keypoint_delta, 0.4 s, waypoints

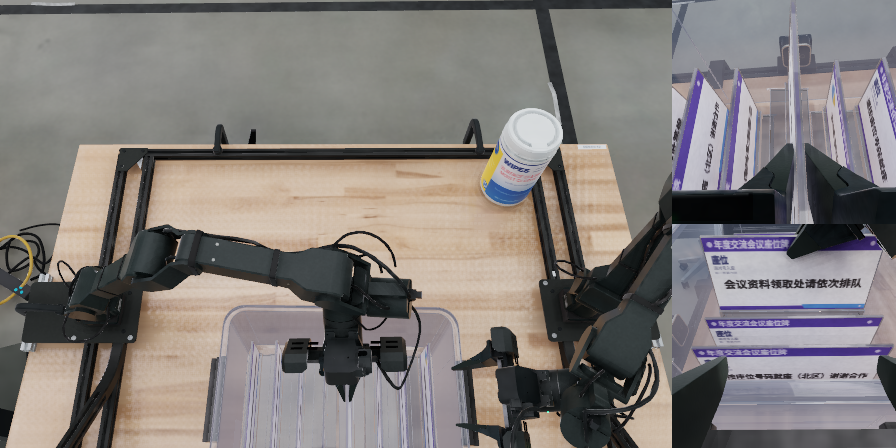R 194 849 124, -88 48 1, 1 0 100, 79. L 20 871 132, 6 71 -70, -100 10 1, 4. Camera 1037, 0 90 44, 100 0 0

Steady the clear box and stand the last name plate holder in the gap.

R498501501507511495504506504 L512529498493500501484503501
